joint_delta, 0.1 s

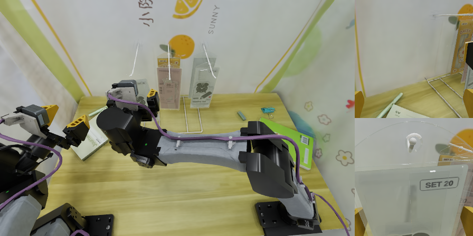R joints 70 133 105 23 76 -1, 340 142 244, 100 -10 -2, -10 -99 10, 85. L joints 29 44 12 32 52 0, 279 333 231, 92 -40 1, -40 -92 0, 92. Camera -13 54 620, 56 -7 -83, -7 -100 3

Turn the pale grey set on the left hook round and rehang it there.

R492514521493501505481 L500500500500500500501
